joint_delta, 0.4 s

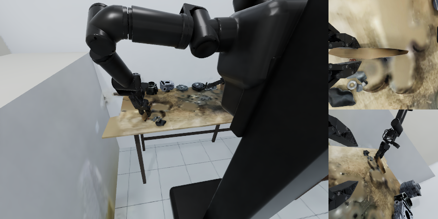R joints -17 -48 29 -109 -52 40 51, 359 -41 185, -3 94 -33, 84 -16 -53, 84. L joints -41 100 -89 -116 73 13 3, 280 434 33, 40 -16 -90, -38 -93 0, 30. Camera -447 413 555, 82 -12 -55, -15 -99 0

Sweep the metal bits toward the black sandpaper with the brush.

R500500500500500500500501 L507506491458492497533489
